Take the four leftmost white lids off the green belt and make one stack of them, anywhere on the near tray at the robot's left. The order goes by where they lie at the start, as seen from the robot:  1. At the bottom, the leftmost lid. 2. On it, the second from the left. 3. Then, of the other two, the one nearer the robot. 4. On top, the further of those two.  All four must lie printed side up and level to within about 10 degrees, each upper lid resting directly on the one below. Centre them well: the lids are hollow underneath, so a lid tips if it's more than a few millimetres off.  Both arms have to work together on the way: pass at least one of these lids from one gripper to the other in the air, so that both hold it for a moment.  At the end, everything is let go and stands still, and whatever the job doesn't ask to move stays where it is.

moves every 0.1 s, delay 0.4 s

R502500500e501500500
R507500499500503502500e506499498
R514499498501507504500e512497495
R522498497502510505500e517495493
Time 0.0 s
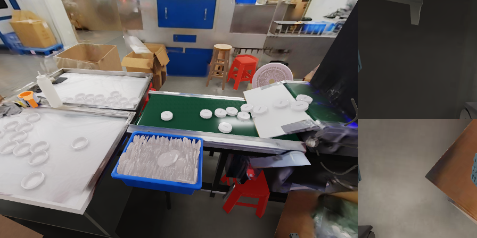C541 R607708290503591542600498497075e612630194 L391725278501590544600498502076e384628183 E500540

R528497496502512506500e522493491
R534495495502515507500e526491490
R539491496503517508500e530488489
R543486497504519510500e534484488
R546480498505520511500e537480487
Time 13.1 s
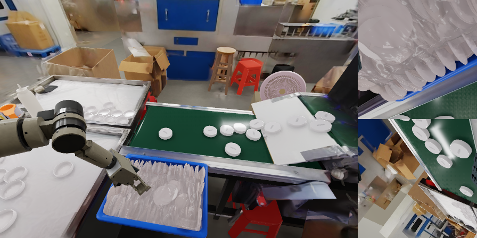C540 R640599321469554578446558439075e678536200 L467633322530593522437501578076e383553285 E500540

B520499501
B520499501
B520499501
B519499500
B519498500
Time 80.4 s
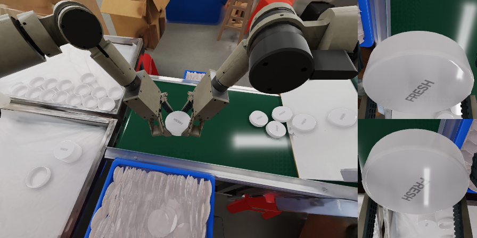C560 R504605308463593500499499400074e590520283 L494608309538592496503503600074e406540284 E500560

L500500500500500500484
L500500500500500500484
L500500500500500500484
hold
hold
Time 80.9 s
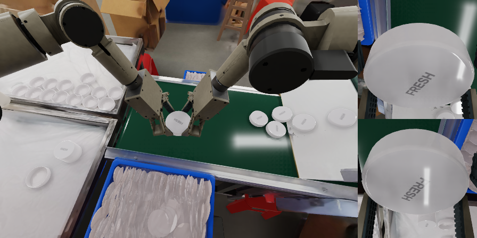C560 R504605308463593500499499400074e590520283 L495607309538592496504503600073e407539284 E500560

hold
hold
R499500500500500500514
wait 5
R504498500
R507496500
R512491500
R517488500e510478491
R511493501e504482492
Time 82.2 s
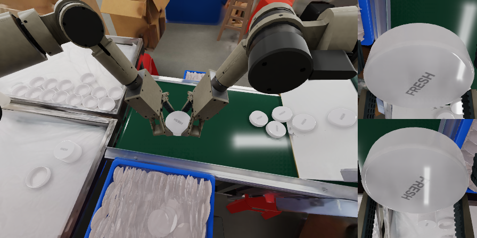C560 R504604308463593500499499400075e591519283 L495607309538592496503503600073e407539284 E500560

R504498502
hold
hold
L497501502e497500500
L489503507500499500490e490502502
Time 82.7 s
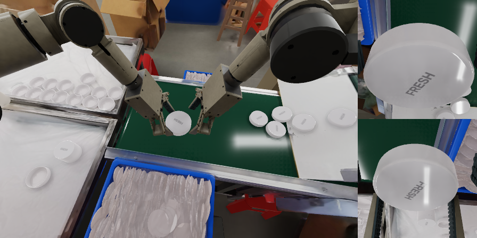C560 R509601308463593500498499400075e594514281 L495607309538592496504503600073e406539284 E500560

L478505513500497499490e479505503
L466509519500496498490e468508503
L455513522500496499490e460510502
L446516523500495499490e454512499
L438520521500493499490e447515495
L430524517499492499490e442517489
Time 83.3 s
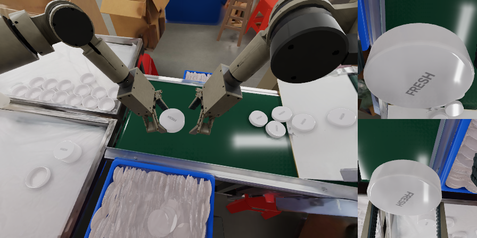C560 R509601308463593500498499400075e594514281 L490608312539592497501502600073e402540284 E500560

L425526512499492499490e439518483
L421528506500492500490e438519476
L420529498500492500490e440518469
L421530490500492500490e442517463
L423529484500492501490e447515458
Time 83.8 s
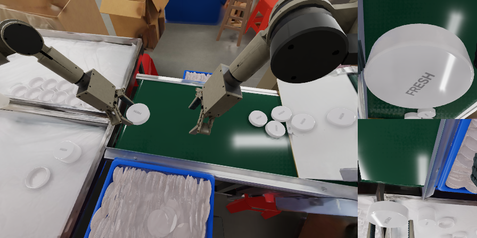C560 R509601308463593500499499400075e594514281 L455619323541591502489503599073e373548281 E500560

L427527478499492501490e454513455
L433525474499493502490e460510453
L441522471500494502490e467507453
L449518471500494502490e472505455
L457514472500495502490e479503460
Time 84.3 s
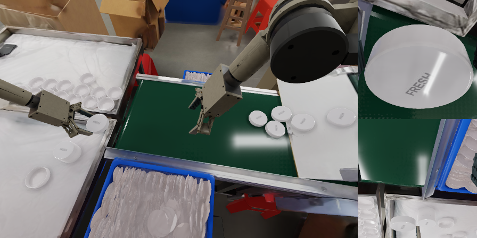C560 R509601308463593500499499400075e594514281 L417633320540591508476502597072e345556265 E500560

L467510476500496502490e485501467
L477507482500497501490e490500476
L487504490e495500486
L495502496e498500496
hold
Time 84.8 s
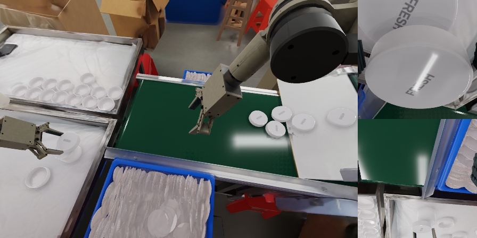C560 R509601308463593500499499400075e594514281 L385644304535593512465501594072e327560240 E500560

hold
hold
hold
L499502500498500500490
L498504499
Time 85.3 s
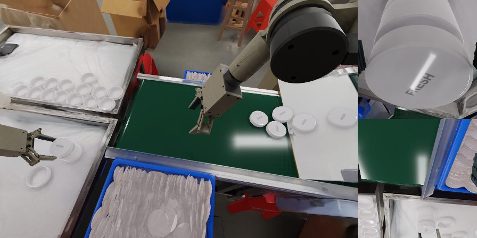C560 R509599311463593500499499400075e595512284 L381645303534593513463501593072e326559237 E500560

L499505500
L499505500
L500504500
L500502500
L500501499499500500514
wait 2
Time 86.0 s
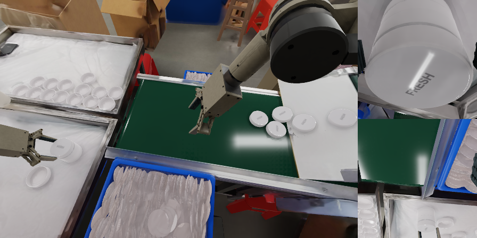C560 R509601308463593500499499400075e594514281 L380648301534593511463502593072e325560235 E500560

hold
hold
hold
L500501500
L499502500
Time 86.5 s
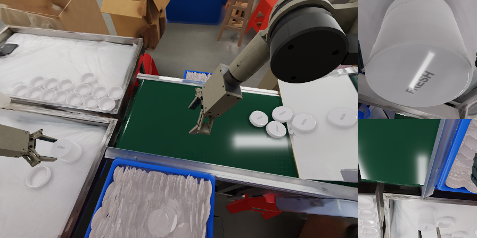C560 R509601308463593500499499400075e594514281 L380648300534593510463503593074e325560235 E500560

L498503500
L498503499
L496501498
L494499497
L488481495
L483463494
L481462495
L479468494
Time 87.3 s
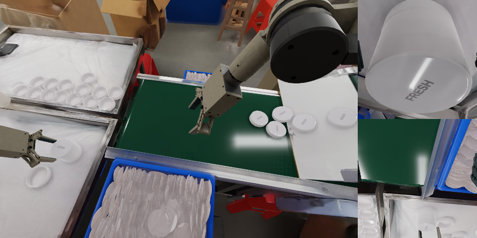C560 R509601308463593500499499400075e594514281 L379649300534593510463503593074e325561235 E500560

L488483496
L497496500
hold
hold
hold
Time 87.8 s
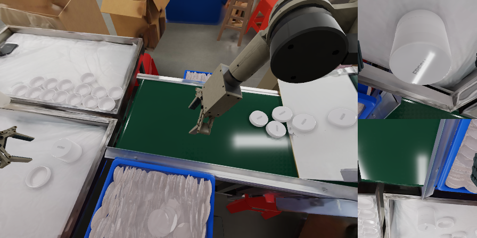C560 R509601308463593500499499400075e594514281 L370634296534593510463503593074e323557227 E500560

hold
hold
hold
hold
hold
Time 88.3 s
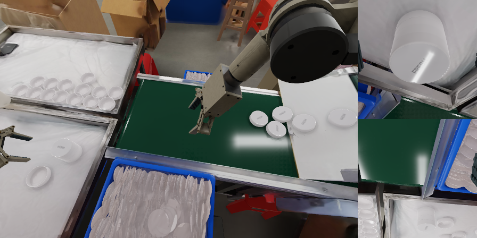C560 R509599311463593500499499400075e595512284 L370632299534593510463503593074e323556229 E500560

hold
hold
hold
hold
hold
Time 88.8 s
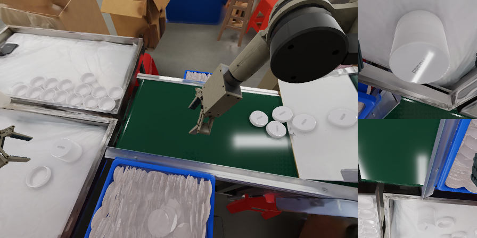C560 R509599311463593500499499400075e595512284 L370632299534593510463503593074e323556229 E500560

done
